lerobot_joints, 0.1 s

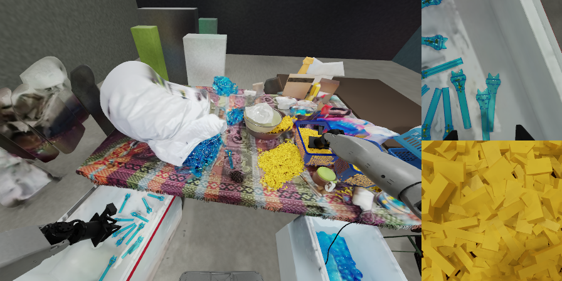R joints -47 -53 57 58 -82 -42 -12, 749 -553 56, 52 -9 -85, -17 -98 0, 10. L joints 30 96 -83 -109 56 8 12, 326 481 1, 35 -31 -88, -66 -75 0, 35. Torso joints -371. Base. Camera 161 59 715, 69 0 -72, 0 -100 0
{"right_j1.pos": -47.4, "right_j2.pos": -53.1, "right_j3.pos": 56.8, "right_j4.pos": 57.5, "right_j5.pos": -81.8, "right_j6.pos": -42.1, "right_j7.pos": -12.4, "right_grip.pos": 11, "left_j1.pos": 29.6, "left_j2.pos": 96.1, "left_j3.pos": -83.1, "left_j4.pos": -108.9, "left_j5.pos": 55.6, "left_j6.pos": 8.2, "left_j7.pos": 12.4, "left_grip.pos": 38, "t1.pos": -371.0, "forward.pos": 0.0, "left.pos": 0.0, "turn_left.pos": 0.0}

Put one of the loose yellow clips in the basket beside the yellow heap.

{"right_j1.pos": -47.5, "right_j2.pos": -52.7, "right_j3.pos": 56.9, "right_j4.pos": 56.6, "right_j5.pos": -81.4, "right_j6.pos": -42.0, "right_j7.pos": -12.0, "right_grip.pos": 0, "left_j1.pos": 29.6, "left_j2.pos": 96.1, "left_j3.pos": -83.1, "left_j4.pos": -108.9, "left_j5.pos": 55.6, "left_j6.pos": 8.2, "left_j7.pos": 12.4, "left_grip.pos": 39, "t1.pos": -371.0, "forward.pos": 0.0, "left.pos": 0.0, "turn_left.pos": 0.0}
